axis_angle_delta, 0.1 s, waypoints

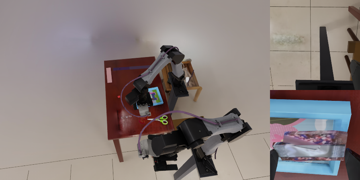R 290 -129 42, -8 -5 -100, 99 7 -8, 72. L 276 310 297, 43 3 -90, 1 -100 -2, 86. Camera 411 487 1076, -7 -56 -82, -99 13 0

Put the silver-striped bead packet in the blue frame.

right position: -2.5 -0.9 1.3; rotation: 0.45 -0.78 -0.43 4.7; gripper: 6.7
left position: 0.0 -0.1 0.0; rotation: 0.06 0.41 0.91 0.3; gripper: 8.7
